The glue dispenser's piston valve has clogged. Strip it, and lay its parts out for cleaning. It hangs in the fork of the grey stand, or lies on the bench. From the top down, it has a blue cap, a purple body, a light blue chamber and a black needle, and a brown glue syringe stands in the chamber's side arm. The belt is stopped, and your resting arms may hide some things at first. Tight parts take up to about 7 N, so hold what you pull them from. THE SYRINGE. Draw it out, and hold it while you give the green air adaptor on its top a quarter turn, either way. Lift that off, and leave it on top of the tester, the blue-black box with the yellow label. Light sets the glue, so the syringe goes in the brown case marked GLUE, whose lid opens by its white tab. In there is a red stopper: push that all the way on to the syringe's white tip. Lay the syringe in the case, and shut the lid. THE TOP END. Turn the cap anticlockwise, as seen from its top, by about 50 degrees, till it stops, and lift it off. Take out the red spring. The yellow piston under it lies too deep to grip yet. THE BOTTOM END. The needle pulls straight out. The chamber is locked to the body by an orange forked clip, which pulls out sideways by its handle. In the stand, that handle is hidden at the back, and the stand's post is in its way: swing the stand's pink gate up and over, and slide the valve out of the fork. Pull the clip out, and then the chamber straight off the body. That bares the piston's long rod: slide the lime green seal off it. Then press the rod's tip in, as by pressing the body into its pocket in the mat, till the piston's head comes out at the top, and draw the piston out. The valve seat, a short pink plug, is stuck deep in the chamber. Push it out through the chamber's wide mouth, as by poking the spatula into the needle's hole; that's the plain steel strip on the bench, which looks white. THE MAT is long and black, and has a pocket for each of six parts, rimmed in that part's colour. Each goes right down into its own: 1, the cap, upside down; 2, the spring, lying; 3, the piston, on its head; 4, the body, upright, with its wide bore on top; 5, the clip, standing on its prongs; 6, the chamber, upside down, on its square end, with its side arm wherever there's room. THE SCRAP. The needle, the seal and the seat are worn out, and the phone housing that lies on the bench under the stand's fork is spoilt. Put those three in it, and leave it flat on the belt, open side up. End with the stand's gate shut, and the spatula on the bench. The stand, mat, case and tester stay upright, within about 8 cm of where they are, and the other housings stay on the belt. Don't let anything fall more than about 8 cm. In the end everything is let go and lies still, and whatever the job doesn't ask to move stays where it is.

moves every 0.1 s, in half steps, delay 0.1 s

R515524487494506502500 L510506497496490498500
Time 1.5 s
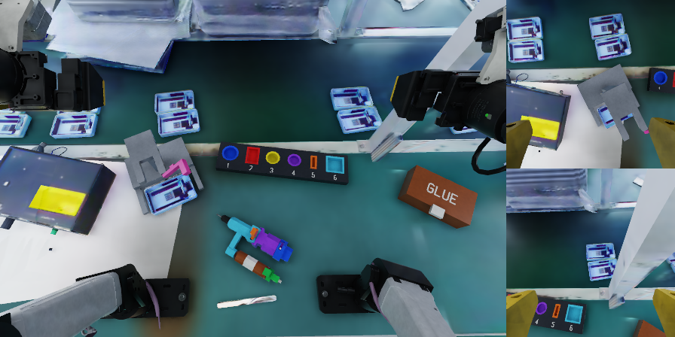C566 R568573316496556583600502503094 L432575311501590544600499501094

R528548474486514503500 L518512493494478496500
R532556468484516503500 L521514491492474495500
R533562462482516505500 L519518487490468495500
R535564460482516505500 L517518485490462495500
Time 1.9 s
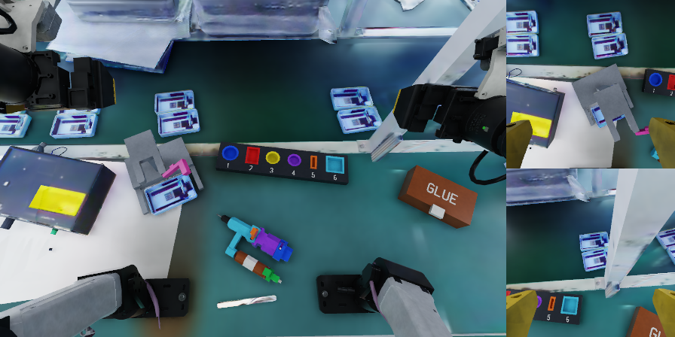C566 R572581312501562579600504495094 L435577311500591542600496508094

R530558464484514503500 L515520485490462495500
R528562464482512503500 L517524483488460495500
R529562462482512503500 L517526483488458495500
R528556466484512503500 L515526483488462497500
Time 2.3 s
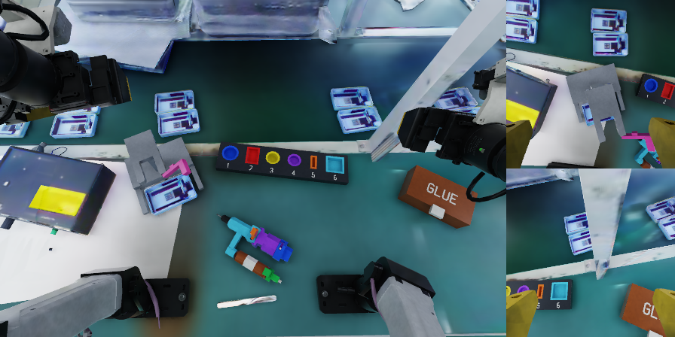C566 R578590307507568573599506486094 L439579311497592539597494522094

R528560464482512503460 L521532481486460497460
R531562462482512503460 L525536482484458497460
R528558464482512503473 L525536484484460497460
R529562462482514503494 L531542482484458497460
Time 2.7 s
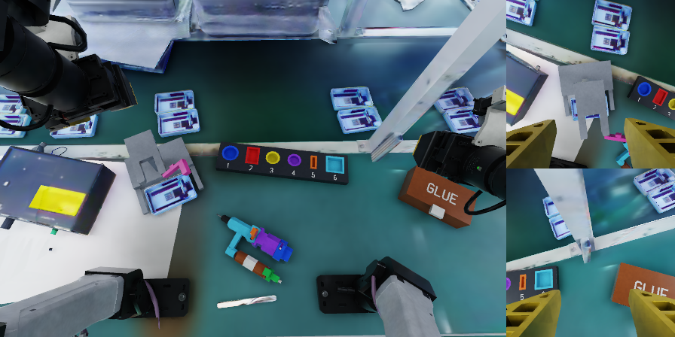C566 R584601300512576564597506475052 L446583310494594534592492538046

R531564462480514503500 L538546478484456499460
R530560466482512503500 L536544478486460499473
R534560466482512503500 L542546477486458499490
R534562464482514503500 L546548475486454501500
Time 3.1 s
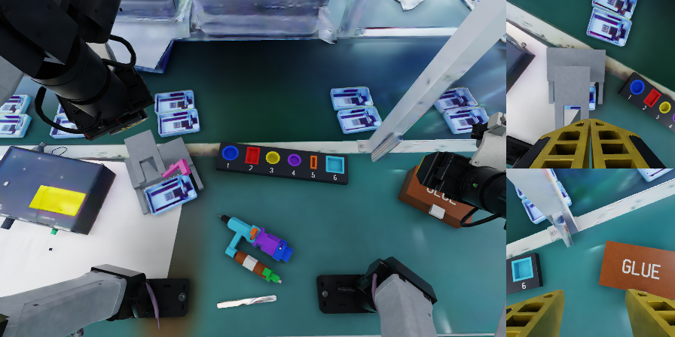C566 R588609295515581556594506467050 L454588309493596528586492550000

R534558468482512503500 L542544477486458501500
R534558468482512501500 L546548475486458501500
R536552472484512499500 L542546475488458501500
R536552472486512499500 L540544475488458503500
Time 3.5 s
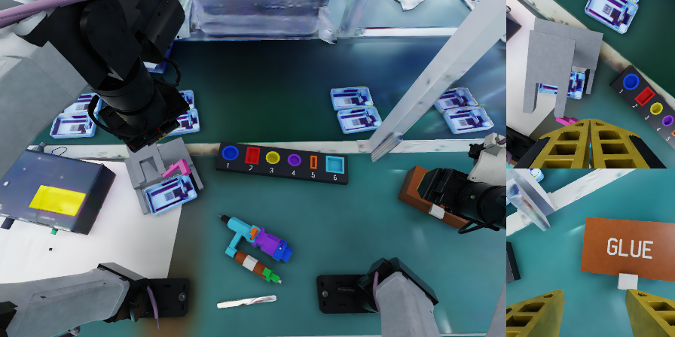C566 R593619289516588545591505458050 L464594307491597522577493564000

R527534480490508497500 L527532480492468503500
R525528484492506497500 L517528481492470503500
R521526487494504498500 L511526481494474506500
R519528485492506497500 L511526481492478505500
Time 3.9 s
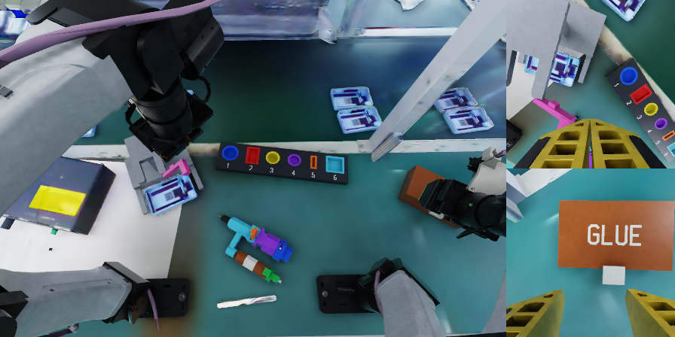C566 R597625285517591539588503453050 L471599305491598517567493574000

R517526487492504499500 L511526481492482505500
R515520489494504498500 L505522482492484505500
R515518491 L503518482492486505500
R511518491496502500500 L503518482492488505500
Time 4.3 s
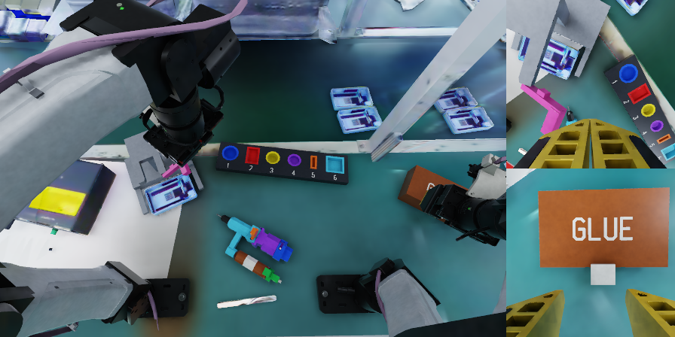C566 R599629283518592535586502450050 L474602304490598516561494579000

R511516491494502500500 L503518482490488505500
R511516491494502500500 L503518480490488505500
R507512492 L499516482490492505500
R504510494 L497512482492494505500
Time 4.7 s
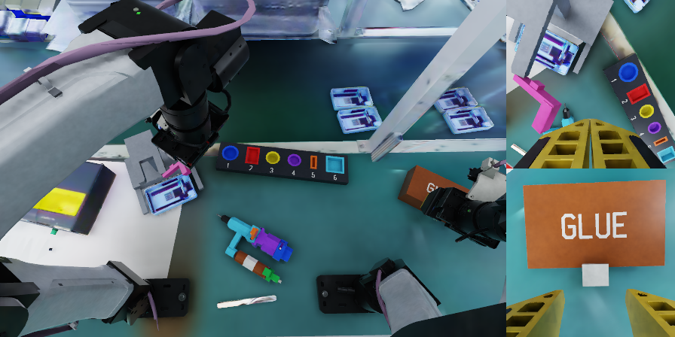C566 R600631282519593532585501448050 L476603304489598514557494582000

R502506498 L493510483492496505500
R500506498 L491510481492498505500
R500506498 L489510483491498507500
R500504498 L489510481491498507500
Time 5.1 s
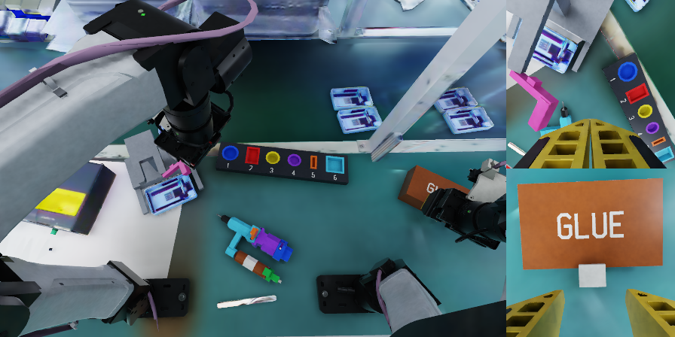C566 R601632282520593532585500448050 L477603304490598514556494583000

R500504498 L491506483492500505500
L491506485492500505500
L491504489494500506500
L494502494
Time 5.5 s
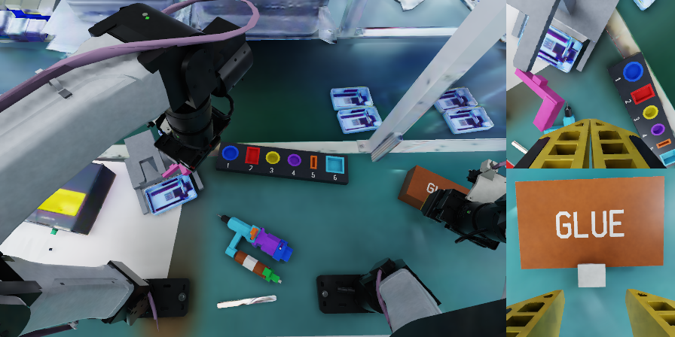C566 R601632282519593532586500448050 L476604302488599512556497583000

L496500496
hold
hold
hold
